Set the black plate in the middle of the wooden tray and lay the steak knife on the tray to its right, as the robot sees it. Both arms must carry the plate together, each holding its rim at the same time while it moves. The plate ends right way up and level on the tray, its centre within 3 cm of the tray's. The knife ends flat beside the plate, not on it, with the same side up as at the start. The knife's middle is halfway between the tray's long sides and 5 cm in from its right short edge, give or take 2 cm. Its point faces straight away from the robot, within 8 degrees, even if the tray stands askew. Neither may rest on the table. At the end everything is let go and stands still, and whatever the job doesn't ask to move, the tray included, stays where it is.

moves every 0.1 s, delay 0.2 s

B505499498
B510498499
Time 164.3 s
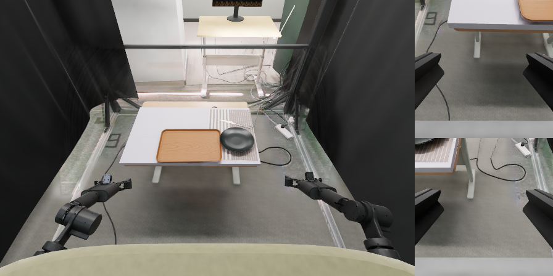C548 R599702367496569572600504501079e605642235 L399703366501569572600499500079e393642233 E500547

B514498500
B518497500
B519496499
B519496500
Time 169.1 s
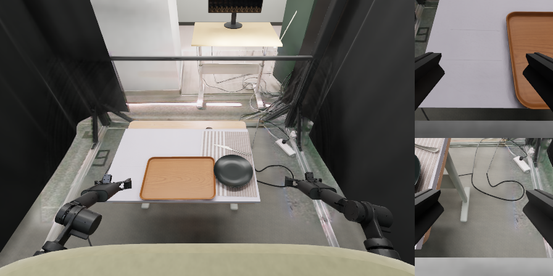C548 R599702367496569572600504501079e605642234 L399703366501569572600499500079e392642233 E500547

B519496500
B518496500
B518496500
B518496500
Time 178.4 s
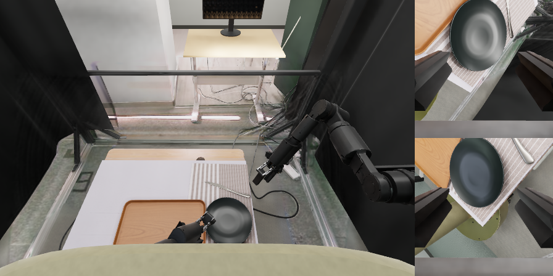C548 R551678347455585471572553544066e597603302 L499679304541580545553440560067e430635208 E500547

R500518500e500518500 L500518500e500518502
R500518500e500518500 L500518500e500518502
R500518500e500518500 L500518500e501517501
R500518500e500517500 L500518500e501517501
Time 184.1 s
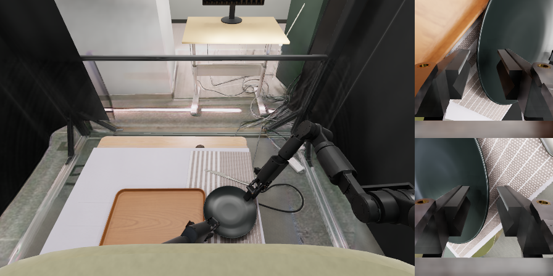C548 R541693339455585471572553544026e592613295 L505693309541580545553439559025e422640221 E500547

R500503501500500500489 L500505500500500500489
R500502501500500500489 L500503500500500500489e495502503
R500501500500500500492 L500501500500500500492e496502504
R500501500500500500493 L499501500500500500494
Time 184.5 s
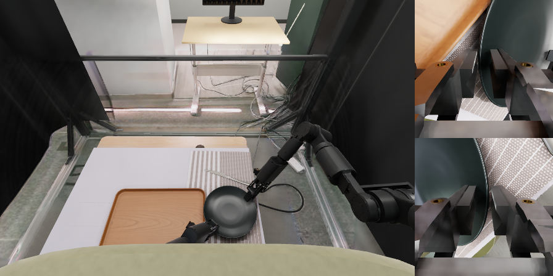C548 R540694339455584471572554545013e592613295 L505694309541579545553439559011e421641221 E500547

R500501500500500500495 L500501500500500500495
R500500500500500500495 L500501500500500500495
R500501500500500500504 L500501500500500500504
R500498500 L500497500
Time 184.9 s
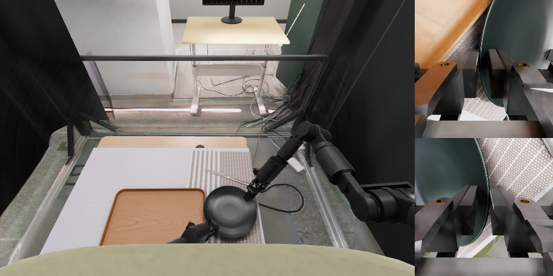C548 R540694339455584471572554545013e592613295 L505694309541579545553439559010e420641221 E500547

R500494500 L500494500
R499488500 L499489500
R499483500 L498484501500501500500
R497482497500504500500 L492483504500505500500
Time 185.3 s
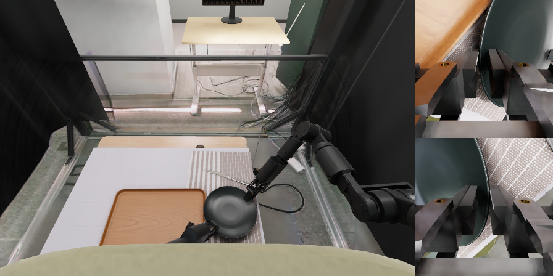C548 R540692338455584471572554544013e592614294 L505692308541580545553439559010e420641222 E500547

R494483495500508500500 L487483506500508500500
R488490491500512500500 L478489510500512500500
R484495489501516500500 L470495514500516500500
R478500485501518501500 L463499515500519500500
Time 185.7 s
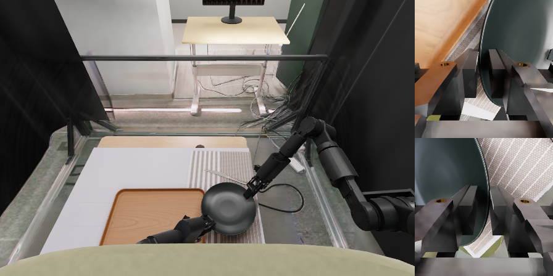C548 R538685337453585476577553536013e592620288 L499685311546579540559439553010e414642229 E500547

R474502482500519501500 L459500516500520500500
R467502480500519501500 L454500515501520500500
R462502479500519500500 L451500514501520500500e398465568
R456500479500517500500 L448500510500517501500e402458560
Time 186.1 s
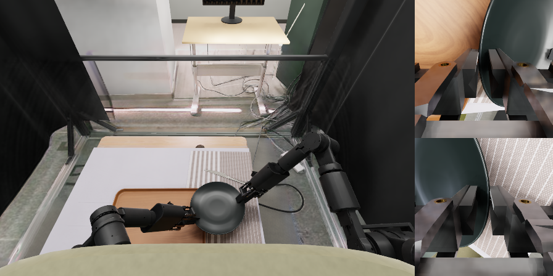C548 R525686329448585493584553509013e585632270 L480686317557579522573439531010e386638248 E500547

R451502480500514501500 L443502510501516501500
R449502481500510500500 L446501504500511500500
R447502482501508500500 L445501501500508500500
R447501484501505500500e482497487 L445502496500505500500
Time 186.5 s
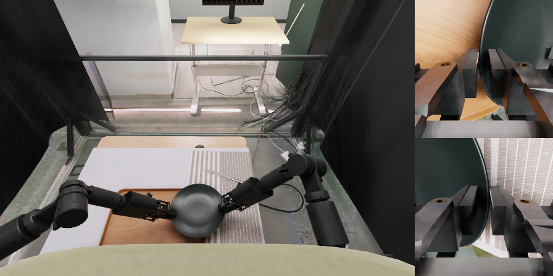C548 R507686322447585503585553492013e576635258 L461686319560580511578439516010e359625260 E500547

R447501485500502501500e487495497 L446502493500502500500
R450502489 L450503493
R453503491 L453504493
R463502493e492493509 L462504495
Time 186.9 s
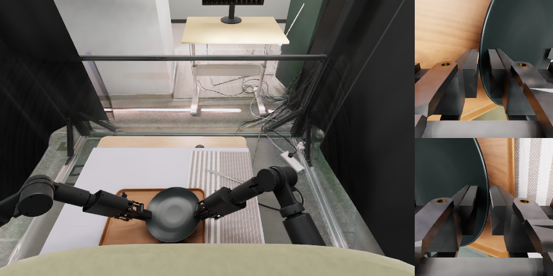C548 R483687316447585507584553488012e567633254 L437687316560579508579439511010e341612255 E500547

R471502495e500495514 L470503496
R481501497 L482502498
R489501498 L489502499
R495501499e505499508 L495501500
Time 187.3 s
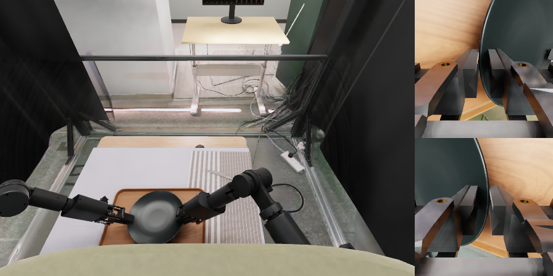C548 R473688314447585506584553488012e564630257 L426688314560580508579439511010e335606251 E500547

Re507500508 L498501501
hold
hold
hold
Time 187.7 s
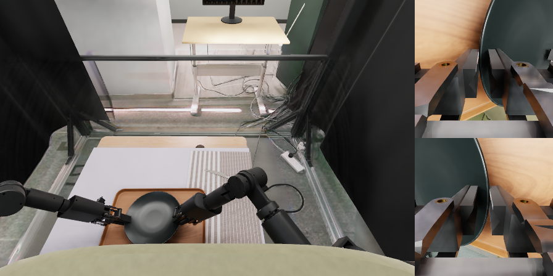C548 R472688314447585506584553488012e564630258 L425688314560580508579439512010e334605250 E500547

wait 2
R500503501 L500502502500501501500
R500505503 L500505502
R500508504500501499500 L500508504
R500511504e511500513 L500511504
R500510502e515500515 L500510502
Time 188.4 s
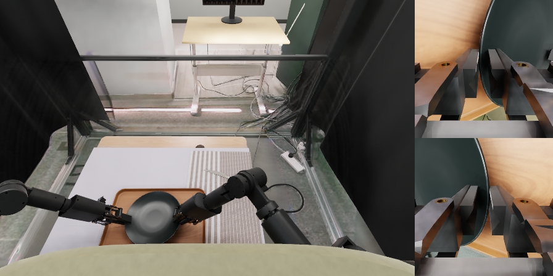C548 R472690315447585507584553488012e565630259 L425690315560580507579440511010e335606251 E500547

R501508501 L500508501
R501504501500500500514 L500504500499500500514
R500502501500500500507 L500502499499500500509
R500500500500500500514e508499509 L500500500500500500516
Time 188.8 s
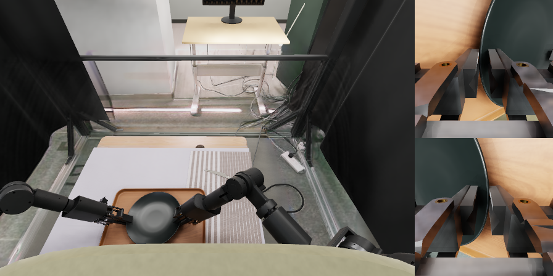C548 R471692315447585507584553488013e568630263 L425693316559580508579440511011e336608251 E500547

R500499500500500500509e510499511 L500499500500500500509
R500499501500500500508 L500499500500500500507e497495503
Le497494504
hold
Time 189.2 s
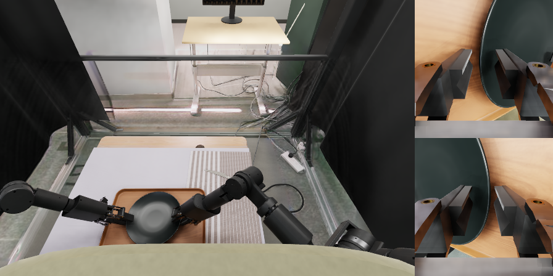C548 R471692315447585507584553489026e570629265 L425693316559580507579440511026e336607252 E500547

Re504500504
Re504500504
hold
hold
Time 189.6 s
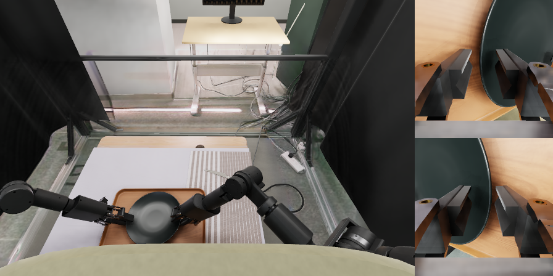C548 R471692315447585506584553488026e570629266 L425693316559580507579440511026e335606252 E500547

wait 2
R502497500 L498498500
R503495500 L497495499
R507488499500500500509 L491489499500500500509
R512483498500500500509 L485485498500500500509
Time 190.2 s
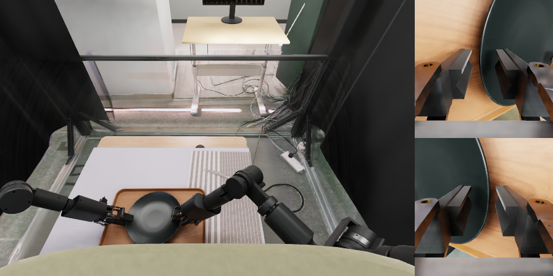C548 R472691315447585506584553488026e572629267 L424692316559580507579440511026e334604252 E500547

R519480501501497499510e518498516 L479482498500500500508
R524479505501493497506e520494523 L476481498
R532484513503487494507 L478485499
R536490517504482493505 L480489499
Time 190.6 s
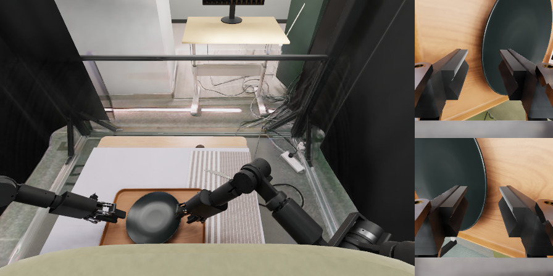C548 R479683316449586504586551493035e577628272 L416684316560580508579440511034e330598251 E500547

R539495522505479491507 L482492500500500500505
R540497524506478490505 L483494500500500500505
R540497525506477490507 L484495500499500500506
R540498524505477490505 L484495500
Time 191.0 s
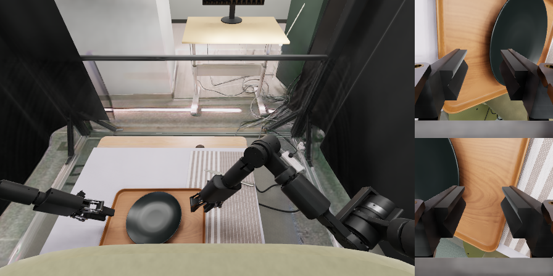C548 R497680325462592496588538528041e583619286 L408679316560580508579440511038e326590249 E500547

R540498525505477490507 L485494501e494485499
R541498525506477490506 L485494501e494485499
R541498525506477490507 L484494501500500500505
R541498525505477490506 L484494501500500500505
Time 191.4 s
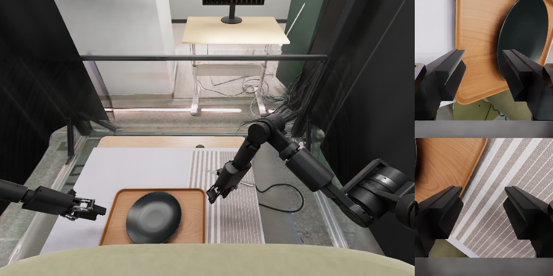C548 R512680334475597493578524558046e585610295 L402677316560580507579440511040e324586248 E500547

R540498525505477490507 L484495500500500500505
R540498524506477490505 L485495500
R534503521505481491500 L487496500
R529508518504485493500 L489496500
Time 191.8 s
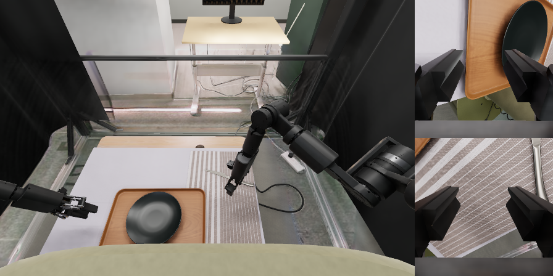C548 R529679344492600496554508584052e588602301 L396675316560580507579440511044e323582248 E500547

R518514511503491496500 L493498500
R510517506501495498500 L496499500
R504515502
R501511501
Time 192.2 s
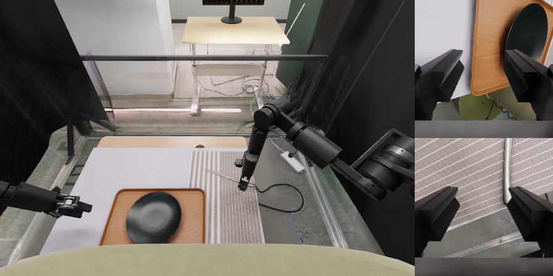C548 R538685350500600499541501591052e589600303 L393674316560580507579440511044e323580247 E500547

R500505500
hold
hold
hold
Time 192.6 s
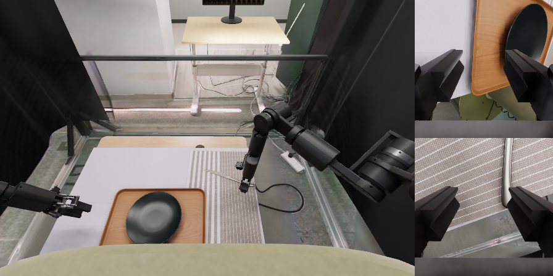C548 R538687350500600499540501591052e589600303 L392673316560580507579440511044e322580247 E500547

B504503500
B508506500
B512509500
B514511500
B515511500
B515511500
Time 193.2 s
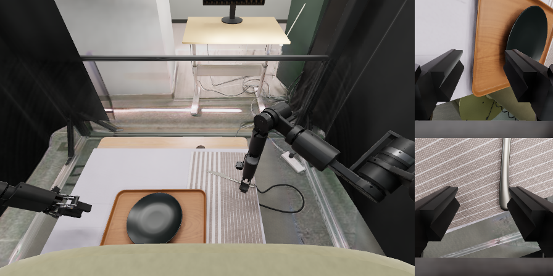C548 R538687350500600499540501591052e589600302 L392674316560580507579440511044e323580247 E500547

B515511500
B516512500
B516512500
B516512500
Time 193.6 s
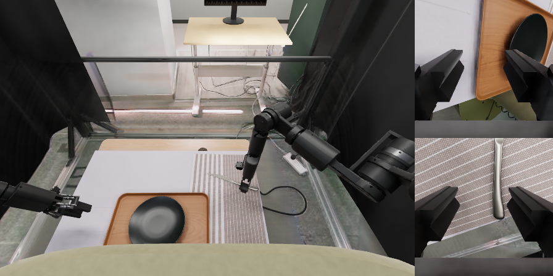C548 R538687350500600499540501591052e589600302 L392674316560580507579440511044e323580247 E500547

B515512500
B515512500
B515511500
B515511500
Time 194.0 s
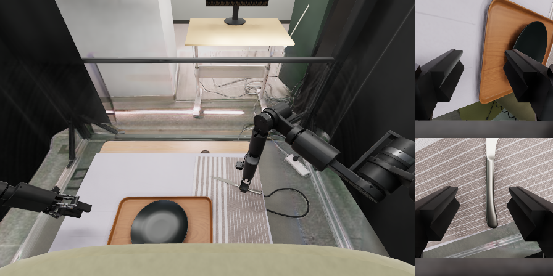C548 R538687350500600499540501591052e589600302 L392674316560580507579440511044e323580247 E500547

B511508500
B507506500
B504503500
hold
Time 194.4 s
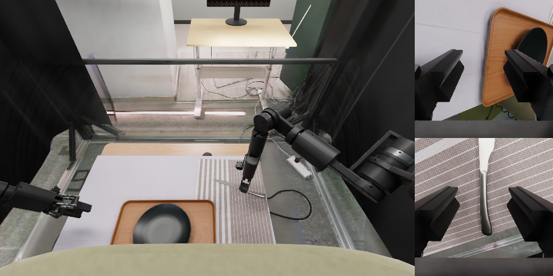C548 R538687350500600499540501591052e589600302 L392674316560580507579440511044e323580247 E500547

hold
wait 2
R501505499500500500494
R501509498500500500494
R502515497501499499494
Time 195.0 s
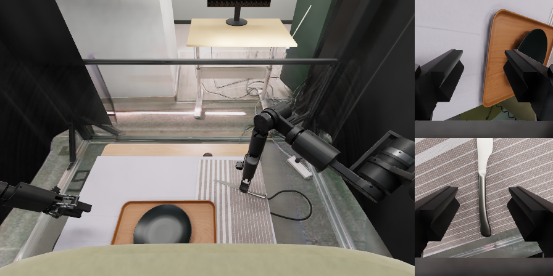C548 R538687350500600499540501591052e589601302 L392674316560580507579440511044e323580247 E500547

R503520497501498499489
R502519498500498500489
R501516499500499500489
R500510499
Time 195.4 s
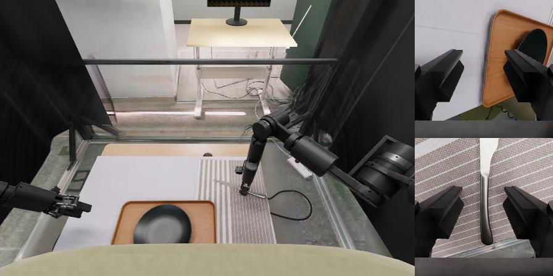C548 R539694349500600500538500592035e589603301 L392674316560580507579440511044e323580247 E500547

R500506499
R500503500
hold
hold
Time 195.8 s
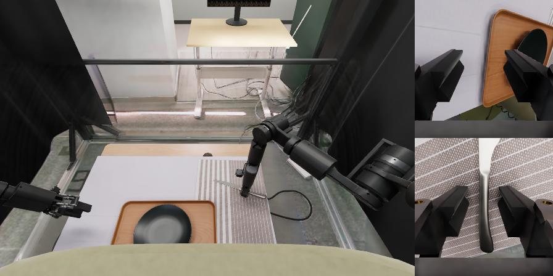C548 R540697349501600500538500592033e589604300 L392674316560580507579440511044e323580247 E500547

hold
R500501500500500500495
R500502500499500500495
R500502500499500500492
R499501500500500500492
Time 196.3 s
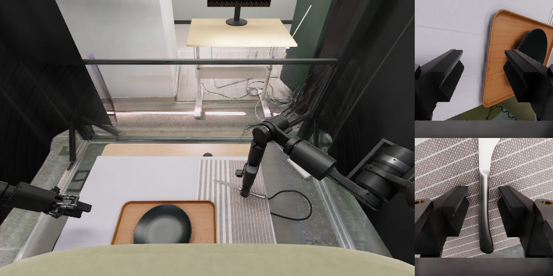C548 R540698348501600499538501592028e589604300 L392674316560580507579440511044e323580247 E500547

R499500500500500500492
R500501500500500500492
R500501500500500500492
R500500500500500500492
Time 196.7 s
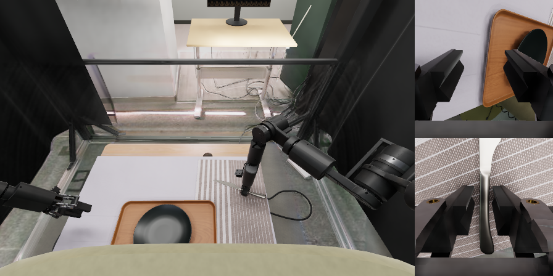C548 R539698349500600499538501592019e588604300 L392674316560580507579440511044e323580247 E500547

R500500500500500500493
R500501500500500500495
R500501500500500500495
R500500500500500500495
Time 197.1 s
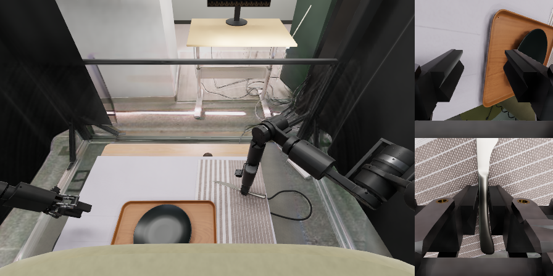C548 R539698349500600499538501592011e588604300 L392674316560580507579440511044e323580247 E500547

R500496500500500500506
R500491500
R500482499
R499475498500502500500
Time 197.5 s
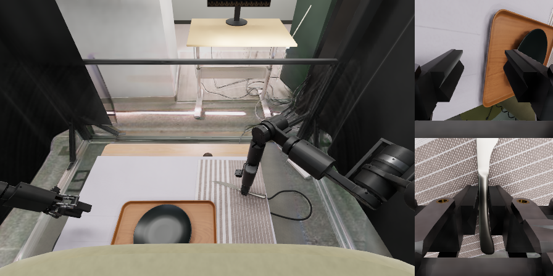C548 R539696348500600499537501593011e589603300 L392674316560580507579440511044e323580247 E500547

R491474491500507500500
R484476484500511500500
R476485473500517500500
R467492464500523500500
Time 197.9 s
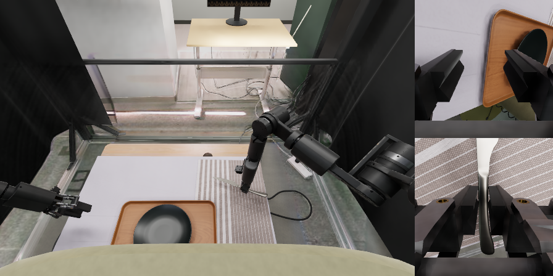C548 R536686345501600499547501588011e588603300 L392674316560580507579440511044e323580247 E500547

R462497459500526500500
R461498458500527500500
R459499456500526500500
R459499456500526500500
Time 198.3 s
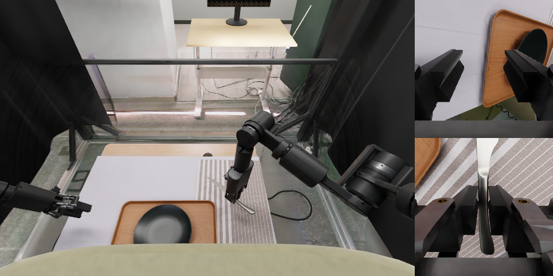C548 R521684329501600499578500562011e580608295 L392674316560580507579440511044e323580247 E500547

R459498456500527501500
R459498456500527501500
R463501459500524500500
R467504464500522500500
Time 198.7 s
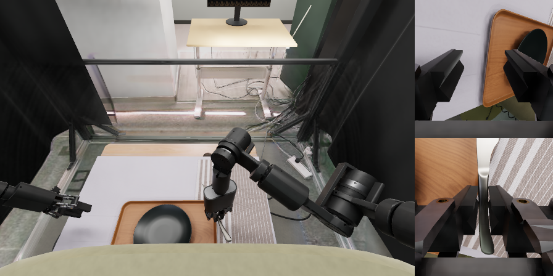C548 R504683310500600499597500524011e567613286 L392674316560580507579440511044e323580247 E500547

R476508474500516500500
R484510483500509500500
R493510492500504500500
R498508497
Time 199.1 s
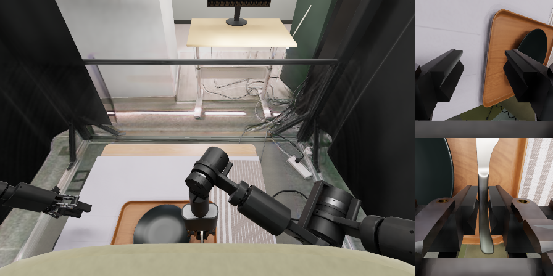C548 R493686299500600500600500500011e558615278 L392674316560580507579440511044e323580247 E500547

R500504500e503498506
Re503497506
hold
hold
